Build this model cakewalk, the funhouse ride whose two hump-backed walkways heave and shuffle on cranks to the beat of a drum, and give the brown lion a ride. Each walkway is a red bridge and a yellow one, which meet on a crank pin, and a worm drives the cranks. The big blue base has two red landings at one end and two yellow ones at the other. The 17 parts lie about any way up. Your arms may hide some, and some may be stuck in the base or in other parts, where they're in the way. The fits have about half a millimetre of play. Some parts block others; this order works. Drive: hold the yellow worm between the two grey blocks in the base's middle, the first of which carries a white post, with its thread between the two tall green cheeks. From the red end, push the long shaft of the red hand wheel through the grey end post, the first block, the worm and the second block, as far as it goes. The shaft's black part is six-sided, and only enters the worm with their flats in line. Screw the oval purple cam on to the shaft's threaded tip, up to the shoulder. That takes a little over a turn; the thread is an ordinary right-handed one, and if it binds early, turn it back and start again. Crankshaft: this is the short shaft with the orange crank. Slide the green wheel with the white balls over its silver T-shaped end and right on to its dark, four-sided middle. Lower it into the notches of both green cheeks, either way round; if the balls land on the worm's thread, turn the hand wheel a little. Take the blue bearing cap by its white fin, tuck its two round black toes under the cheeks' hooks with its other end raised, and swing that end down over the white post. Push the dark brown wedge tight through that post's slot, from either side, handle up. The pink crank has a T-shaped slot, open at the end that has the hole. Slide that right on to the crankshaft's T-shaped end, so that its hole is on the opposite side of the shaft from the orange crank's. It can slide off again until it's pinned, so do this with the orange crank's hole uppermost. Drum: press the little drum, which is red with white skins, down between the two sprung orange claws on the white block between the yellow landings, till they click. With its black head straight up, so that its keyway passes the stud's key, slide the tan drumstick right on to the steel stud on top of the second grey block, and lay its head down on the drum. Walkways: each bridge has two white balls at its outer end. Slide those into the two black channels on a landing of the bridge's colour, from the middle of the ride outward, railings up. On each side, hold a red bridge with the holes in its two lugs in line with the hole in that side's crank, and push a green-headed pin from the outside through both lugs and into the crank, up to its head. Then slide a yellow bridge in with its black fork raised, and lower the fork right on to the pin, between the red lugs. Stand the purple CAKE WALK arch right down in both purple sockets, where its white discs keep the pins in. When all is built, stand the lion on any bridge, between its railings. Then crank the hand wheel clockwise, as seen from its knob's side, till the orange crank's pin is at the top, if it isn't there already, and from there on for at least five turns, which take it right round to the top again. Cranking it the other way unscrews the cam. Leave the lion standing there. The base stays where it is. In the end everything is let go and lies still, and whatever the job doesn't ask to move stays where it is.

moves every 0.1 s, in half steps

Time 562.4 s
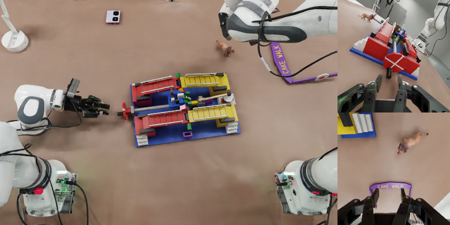C569 R592713418548587507487499599052e619605320 L432745345593535491512448415038e291673281

R551528554499496494500
R552530559499496494493
R553528567499496492493
R563530576500496492493
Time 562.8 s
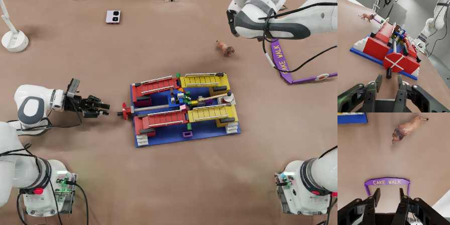C569 R602715424550586507487500599046e620606322 L432745345593535491512448415038e291673281

R549528564501496494500
R551534566501496494500
R553534567499496492500
R563536574500496492500
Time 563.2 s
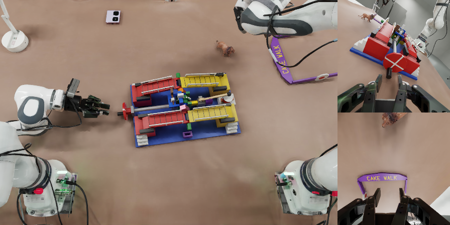C569 R611717431552585508486499599045e622609326 L432745345593535491512448415038e291673281

R549532566499498492500
R551540568500498492495
R554544569500498492495
R561548574500496490495
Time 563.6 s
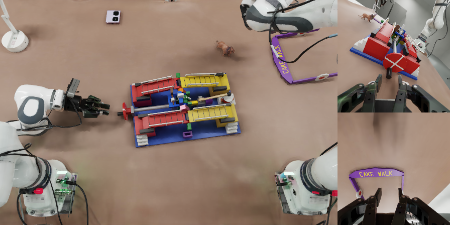C569 R620720438554584508487499599040e623612330 L432745345593535491512448415038e291673281

R549544564499496492500
R549552564500496492500
R549558566500496490500
R554566569500496490500
